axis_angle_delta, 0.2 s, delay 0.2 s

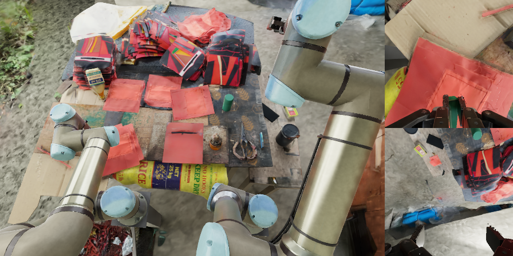R 423 -273 660, 72 -26 -64, 33 94 -1, 87. L 255 470 114, 0 0 -100, 69 73 0, 15. Camera -118 -14 1054, 48 3 -88, 6 -100 0

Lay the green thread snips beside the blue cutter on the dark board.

right position: 0.0 0.0 0.0; rotation: -0.56 -0.17 -0.81 0.1; gripper: 8.8
left position: 2.4 -13.4 2.0; rotation: 0.00 -0.01 1.00 8.0; gripper: 0.0
